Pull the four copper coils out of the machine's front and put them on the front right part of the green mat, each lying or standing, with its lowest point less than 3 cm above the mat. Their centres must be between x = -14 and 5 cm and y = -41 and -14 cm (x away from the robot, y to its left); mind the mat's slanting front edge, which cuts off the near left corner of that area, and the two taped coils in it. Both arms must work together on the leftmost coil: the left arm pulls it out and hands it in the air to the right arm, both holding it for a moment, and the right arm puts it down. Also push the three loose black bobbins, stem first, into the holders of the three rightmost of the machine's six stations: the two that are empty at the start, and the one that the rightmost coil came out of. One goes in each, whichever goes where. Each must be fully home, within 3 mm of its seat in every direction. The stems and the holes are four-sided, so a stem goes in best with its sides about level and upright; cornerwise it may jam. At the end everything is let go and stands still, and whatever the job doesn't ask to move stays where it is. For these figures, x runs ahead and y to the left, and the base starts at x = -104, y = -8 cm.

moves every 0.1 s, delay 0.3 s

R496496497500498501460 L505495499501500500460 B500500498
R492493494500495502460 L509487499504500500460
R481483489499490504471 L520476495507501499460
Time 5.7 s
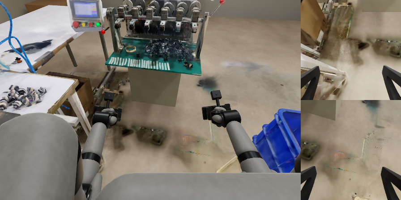C545 R587658383514566574598480499089e576605265 L444660382486567573598520501090e456606265

R474482480497486505492 L528469492509501498476
R467475476497483506500 L536464490511501497492e522514474
R467474473496482506500 L537463488512500497500e527513473
R465473473496481506500 L539462487512500496500
R465473473495481506500 L540461488512501496500
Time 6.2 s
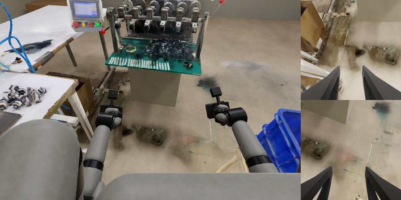C545 R578647378497566575598486516046e581604260 L454648380488557581598518502031e459609258

R472478477496485504500 L530463491511501497500
R478483482497488503500 L525468493510501497500e525505484
R481487483496490503500 L522470493509500498500e528504485
R488492489497494502500 L516481496506500497500
R493495493498496501500 L515480497506500497500
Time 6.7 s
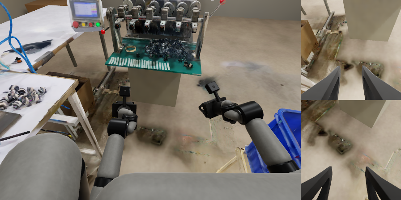C545 R563634368473568568591495541046e591601254 L471633374493544589599511502031e467613248

R494496494498496501500 L516474495508500498500
R492494494498495501500 L524468494509501497500e519500489
R494496495499497501500 L512479496506500499500e520500492
R496499496 L510483497505500498500
R497499498e504497501 L506487498504500499500e498500498
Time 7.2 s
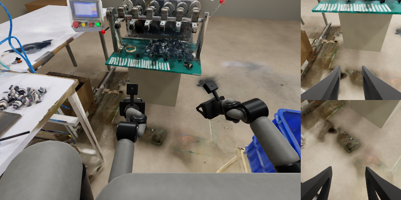C545 R559631364466570563587499549046e594599253 L482623371497534594600506501031e475614243

R498500499e505496502 L508485498504501499500
L508484498505501499500
L510482498505500498500
L508485498504500499500
L504489498503500499500
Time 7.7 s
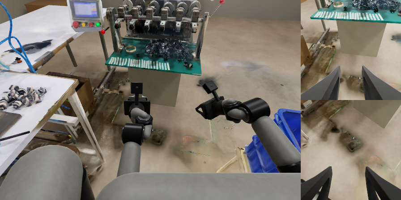C545 R558630363464570562586500551046e595598253 L488618369499529596600503500031e479614240

L503488499504500499500
Re504497502 L501490499503499500500e495500501
L502491499
L503491499502500500500
L505488500504501499500
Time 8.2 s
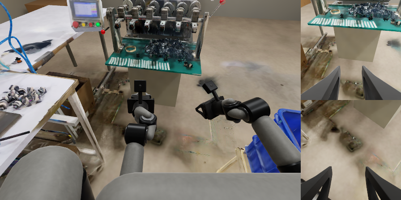C545 R557630363464570561586500551046e596598253 L492613368501525597600501499031e480613239

L502489500503500499500
L501491500
L499493501
L499494501
L499495501
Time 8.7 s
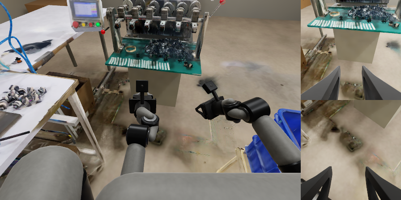C545 R557630363464570561586500551046e596598253 L494612367501523597600500499031e479613239

L499495501
L500496500
L500497500
L500498500
hold
hold
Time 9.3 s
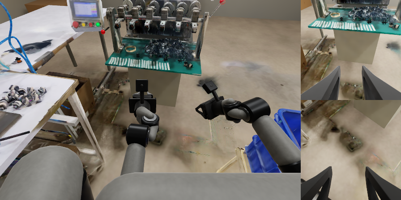C545 R557630363464570561586500551046e596597253 L493611367501522597600500499031e479613239

B505502499
B509504498
B514506498
B516508498
B517509497
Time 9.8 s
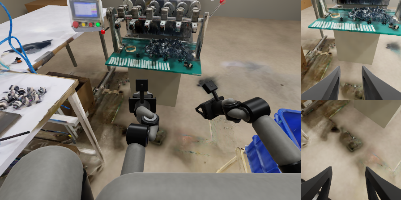C545 R557630363464570561586500551046e596597254 L493611368501522598600500499031e479613240

B517509497
B517509497
B517509497
B518509497
B518509497
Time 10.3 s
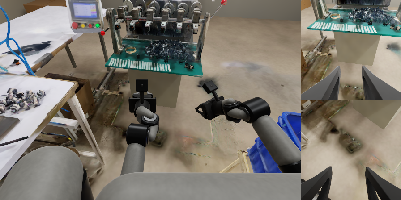C545 R557627364464570562586500550046e595595254 L493608369501522598600500499031e478611240

B518508497
B517508497
B517508497
B517509496
B517509496
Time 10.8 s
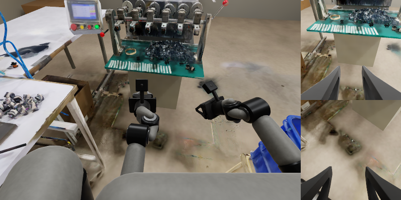C545 R559629363464570561586500550046e598596254 L495609368501522598600500499031e480612240

B517509497
B517509497
B517509497
B517509497
B518508497
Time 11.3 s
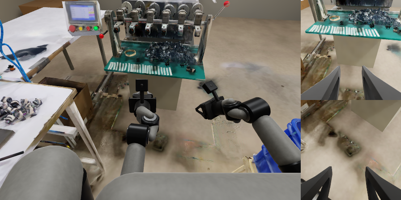C545 R558629363464570562587500550046e596597253 L494610368501522598600500499031e479612239

B518508497
B518508497
B517509496
B517509496
B517509497
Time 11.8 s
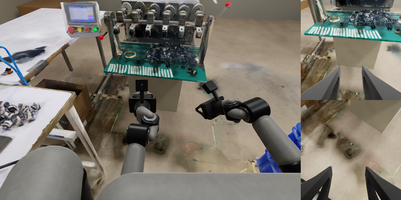C546 R555627363464570561586500551046e594594254 L491607368501522598600500499031e476610239

B517509497
B517509497
B517509497
B517509497
B517508497
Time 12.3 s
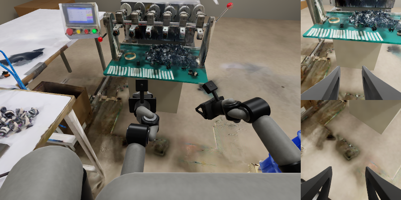C546 R557623363464570562586500550046e596590253 L493603368501522598600500499031e478606239

B517508496
B518508496
B518509497
B518509497
B517509497
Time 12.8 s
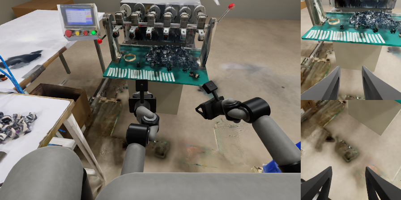C545 R556628366464570562586500550046e594595256 L492608371501522598600500499031e477611242

B517509497
B517509497
B517509497
B517509497
B517508497
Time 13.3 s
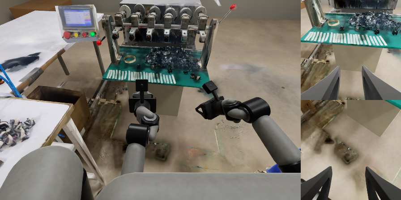C546 R559628364464570561586500551046e598595255 L494608369500522598600500500031e480611240

B517508496
B517508496
B517509497
B517509497
B518509497
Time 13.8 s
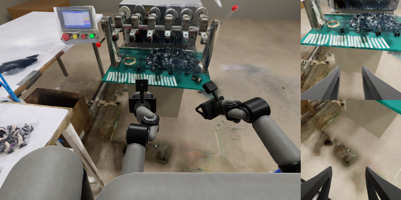C546 R556630363463570561586500552046e596597254 L492610367500522598600500500031e479613238

B518509497
B518509497
B517509497
B517509496
B517509496
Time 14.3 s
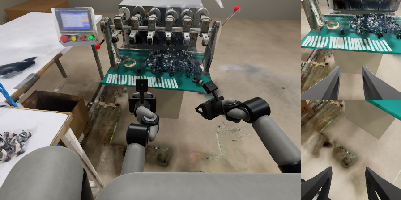C546 R553632364464570562587500550046e591599254 L489612369501522598600500499031e474615240

B517508497
B517508497
B517508497
B517509497
B517509497
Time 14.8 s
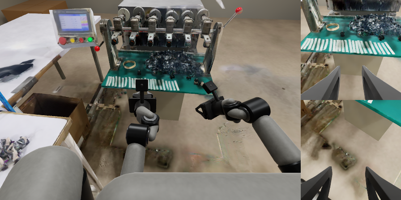C545 R555628365464570561586500551046e594595255 L491608369501522598600500499031e477611241

B517509497
B518509497
B517509496
B518509496
B517509497
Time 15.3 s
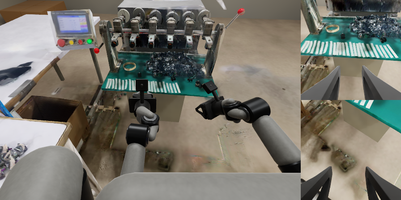C544 R558625367465570562587500549046e595592257 L494605372502522598600500498031e477608244

B517509497
B517509497
B517508497
B517508497
B518508497
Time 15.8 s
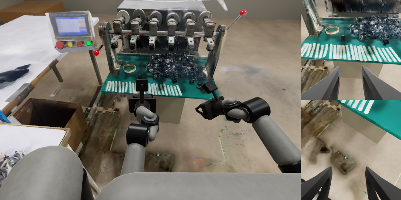C546 R558631364463570561586500551046e598598254 L494611368500522598600500500031e481614239

B517509496
B518509496
B517509497
B517509497
B517509497
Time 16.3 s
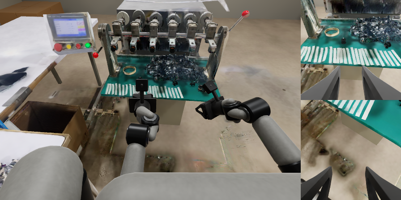C546 R560630365464570561586500551046e599598255 L496611369501522598600500499031e482613241

B517509497
B517509497
B517509497
B517509497
B518508496
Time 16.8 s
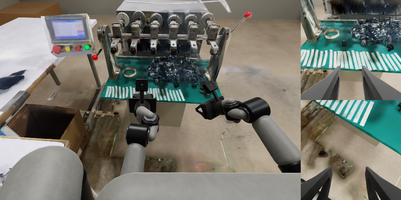C545 R555628363463570561586500551046e595595254 L491608367500522598600500500031e478611238

B518508496
B518508497
B517509497
B517509497
B517509497
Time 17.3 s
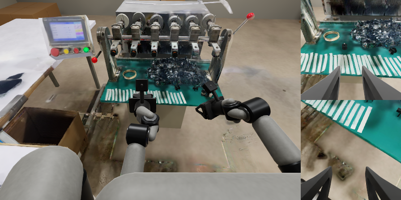C545 R559629365464570562586500550046e597596256 L495609371501522598600500499031e479612242

B517509497
B517509497
B517509497
B517509497
B517509496
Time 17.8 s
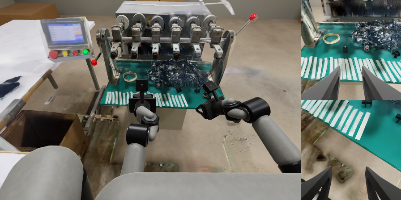C546 R557630363464570561586500551046e596597253 L493610368501522598600500499031e479613239

B517509496
B517509497
B517508497
B518508497
B518508497
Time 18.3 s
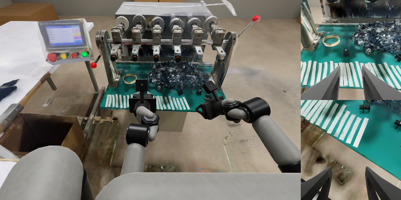C546 R556635364464570561586500551046e595602255 L492615369501522598600500499031e477618240

B518509496
B517509497
B517509497
B517509497
B517509496
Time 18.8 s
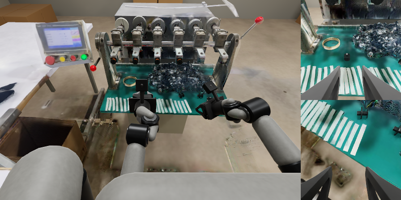C546 R560630365463570561586500551046e600597256 L496610369500522598600500500031e482613240

B517509497
B517509497
B517509497
B517509497
B517509496
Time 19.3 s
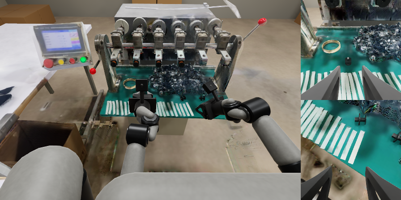C546 R556630364465570562587500550046e593597254 L492610369502522598600500498031e476613241

B517509496
B517508497
B517508497
B517508497
B517509497
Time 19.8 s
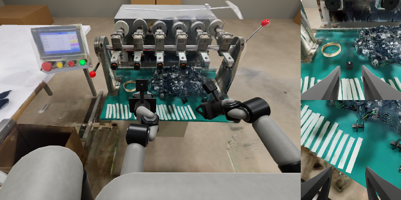C546 R557630362464570561586500551046e596597252 L493610367501522598600500499031e479613238

B517509497
B513507498
B509505499
B504503499
hold
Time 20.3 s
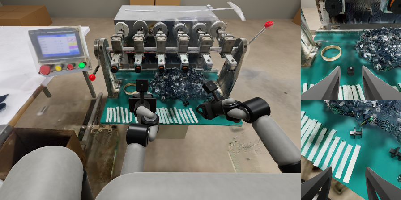C545 R556629368463570561586500551046e596597258 L492610372500522598600500500031e479613243

hold
hold
R497505502499500499500
R495509505498500499500
R491515516497500498500
R491515525497500497500
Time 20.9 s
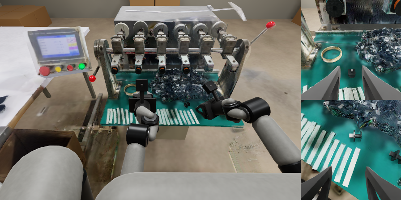C545 R556634362463571561586500551046e595600255 L492613367500522598600500500031e478616238

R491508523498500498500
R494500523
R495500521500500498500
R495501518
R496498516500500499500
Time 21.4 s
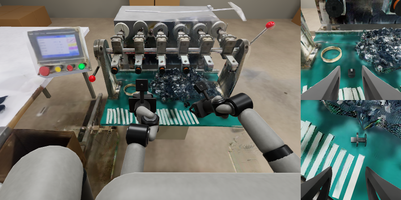C545 R551641370465575556586501552046e592599263 L492613367500522598600500500031e478616238

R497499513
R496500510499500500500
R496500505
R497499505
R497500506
